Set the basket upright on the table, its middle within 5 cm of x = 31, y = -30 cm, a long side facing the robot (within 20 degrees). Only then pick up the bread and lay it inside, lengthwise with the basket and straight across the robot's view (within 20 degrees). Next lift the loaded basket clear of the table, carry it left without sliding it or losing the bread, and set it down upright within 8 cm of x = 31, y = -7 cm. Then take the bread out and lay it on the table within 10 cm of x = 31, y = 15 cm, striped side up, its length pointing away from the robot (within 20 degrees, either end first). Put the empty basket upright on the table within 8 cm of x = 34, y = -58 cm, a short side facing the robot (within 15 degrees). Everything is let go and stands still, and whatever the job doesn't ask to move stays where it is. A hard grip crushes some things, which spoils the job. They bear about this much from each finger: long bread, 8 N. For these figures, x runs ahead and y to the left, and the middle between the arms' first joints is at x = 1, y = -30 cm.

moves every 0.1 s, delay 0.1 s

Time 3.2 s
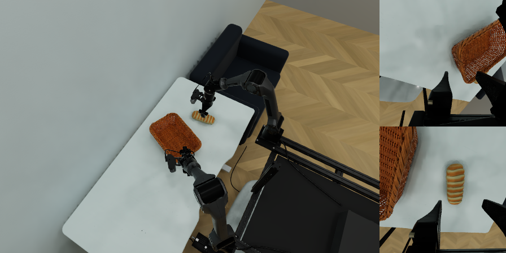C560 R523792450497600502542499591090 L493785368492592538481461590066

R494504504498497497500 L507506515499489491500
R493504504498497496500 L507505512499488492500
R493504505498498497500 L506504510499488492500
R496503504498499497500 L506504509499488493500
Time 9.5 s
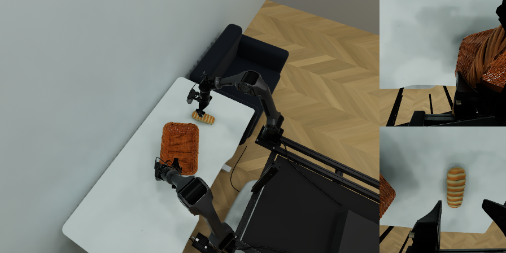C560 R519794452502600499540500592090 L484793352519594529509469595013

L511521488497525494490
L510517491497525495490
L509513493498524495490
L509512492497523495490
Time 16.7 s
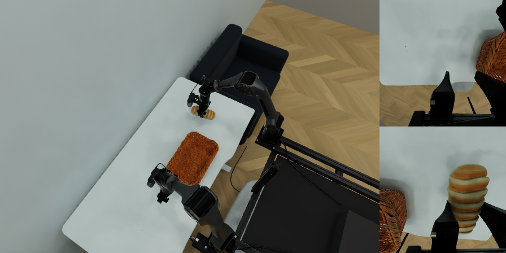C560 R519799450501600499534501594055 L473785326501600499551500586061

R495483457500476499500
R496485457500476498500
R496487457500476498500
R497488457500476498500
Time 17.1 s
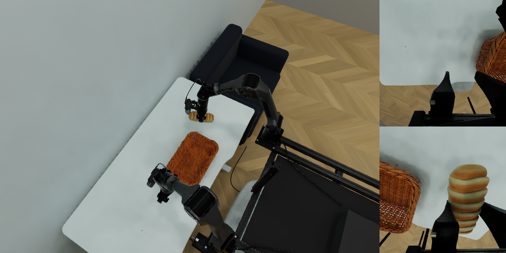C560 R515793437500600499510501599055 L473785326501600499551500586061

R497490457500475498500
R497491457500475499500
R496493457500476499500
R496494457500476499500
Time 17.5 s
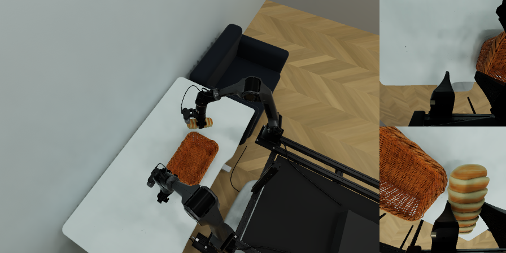C560 R512789424501600499485501599055 L473785326501600499551500586061

R495496456500476498500
R493496456500476499500
R491497457500476500500
R492500457500476500500
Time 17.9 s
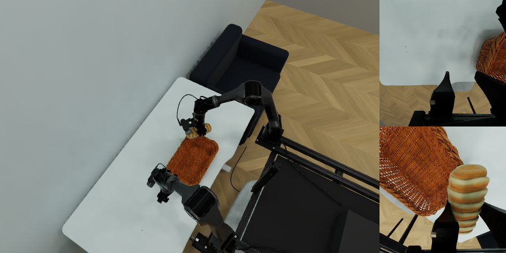C560 R510787410502600499461501592055 L473785326501600499551500586061

R493502456501476499500
R494505456501476498500
R494505456501476498500
R494505457500476498500
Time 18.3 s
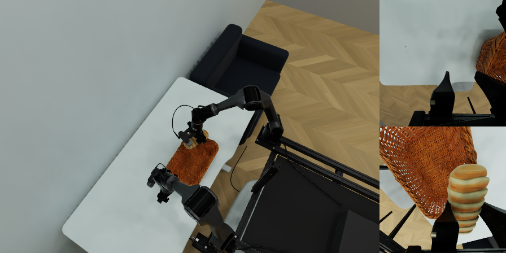C560 R507786396501600499439501579055 L473785326501600499551500586061

R494506458500476499500
R494507458501476499500
R495516461501479499500
R496525464501482498500
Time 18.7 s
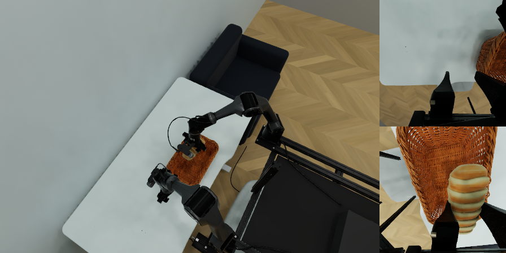C560 R504787383501600500422501562055 L473785326501600499551500586061

R498534476501488498500
R499539486500493499500
R500538494500497500500
R499536496
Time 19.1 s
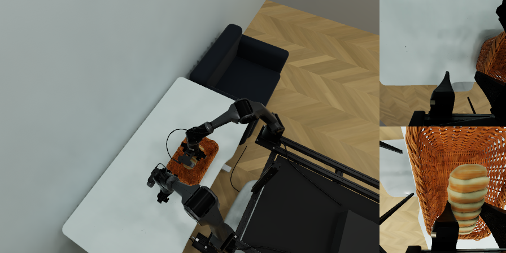C560 R503796376503600500415503553055 L473785326501600499551500586061

R502533498
R503530498
R504525499
R504522499
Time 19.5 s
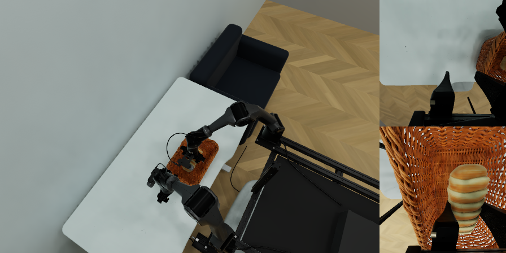C560 R502804376502600500415502553055 L473785326501600499551500586061

R504519499
R504517499
R505516499
R505516499
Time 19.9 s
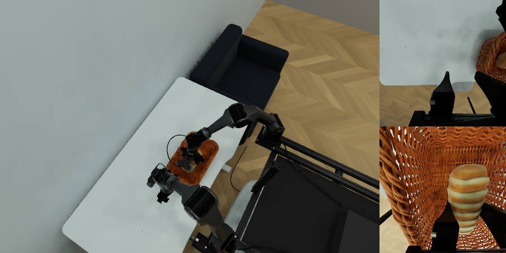C560 R502808375502600500415502553055 L473785326501600499551500586061

R505516499
R505517499
R505517499
R505517499
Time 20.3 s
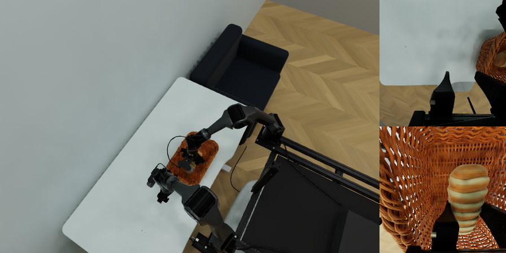C560 R502811375502600500415501553055 L473785326501600499551500586061

R505513499
R505510498
R505508499
R505507499
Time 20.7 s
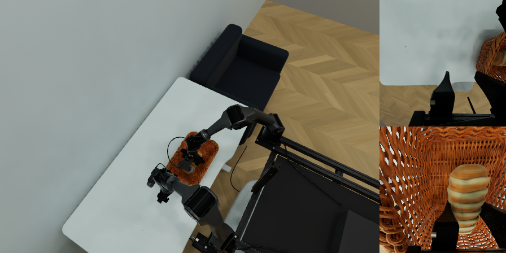C560 R502813375502600500415501553055 L473785326501600499551500586061

R505507499
R505508499
R505507499
R503504499
R503503499
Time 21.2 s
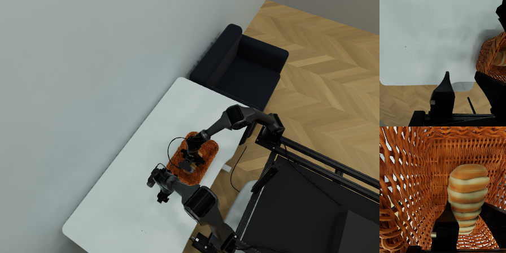C560 R503814376502600500415501552055 L473785326501600499551500586061

R503502499
R503502499
R503502499
R502501500
R502501500
R502501500
hold
R501501500500500499517
R501501500500500499517
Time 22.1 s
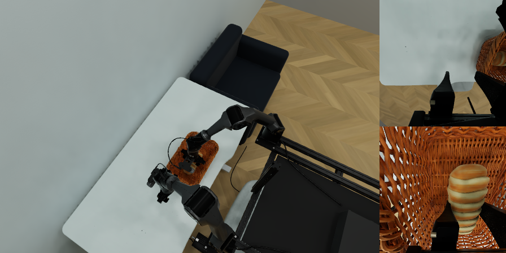C560 R503814375502600500414502552059 L473785326501600499551500586061

R500500500500500500517
R497497500500500501509
R497483501500500501505
R496468501
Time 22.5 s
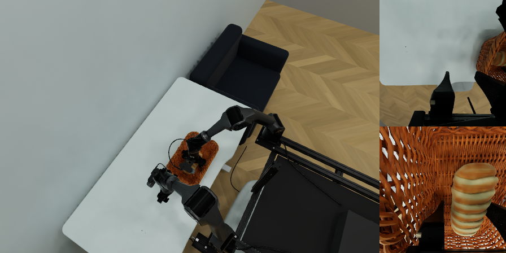C560 R505815375504600501414503551079 L473785326501600499551500586061

R496456501
R496448501
R496452501
R501453501 L505501508502500498500
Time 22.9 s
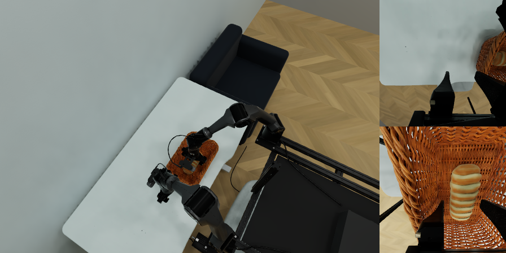C560 R505804375505600501414503551080 L473785326501600499551500586061

R507453501 L509503516505500497500
R506465501 L508503515504500498500
R516475501 L508504517506500497500
R526482501 L509504519507500497500
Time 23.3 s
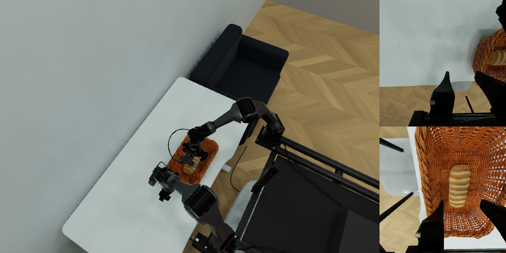C560 R506792375503600500414502550080 L476786329503600502550497586061

R530486501500500501495 L509504520508500496500
R527487500500500502495 L509504519508500496500
R520489499499500503495 L508503516508500495500
R517490499499501503500 L507503514508500495500
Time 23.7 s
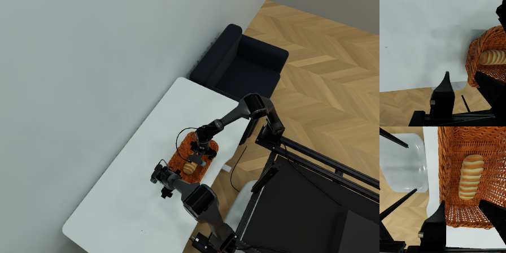C560 R518789376506600501413504549075 L478787334507599509550488586061

R513491499499501503500 L506503511509500495500
R510491499499501503500 L504503509509500495500
R506492499499500503495 L504503508508500495500
R505492499499500503495 L504503507508500495500
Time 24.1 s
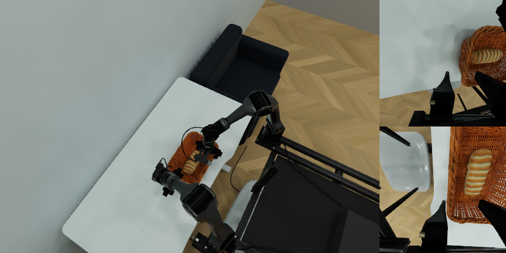C560 R523788376506600501413504549072 L481787338513597518550478584061

R504493498500500503500 L504503507508499495500
R504493498 L504503507508499495500
R504493498499500503495 L504503507508499495500
R504493499499501503495 L504503507508500496500
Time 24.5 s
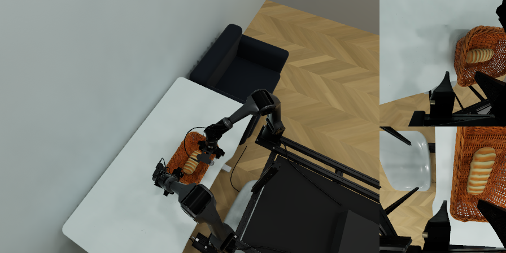C560 R526788376505600501413504548067 L482788340518595527548468582061

R504493499 L503502505506500497500
R504493499 L501502502503500498500
R501494499
R499494499
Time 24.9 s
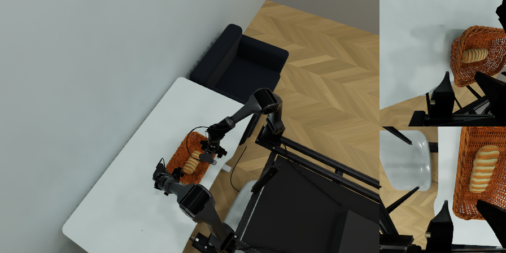C560 R529787377505600501412504548064 L483788342520593532547462580061

R497495498
R496495498
R496495499
R496495499
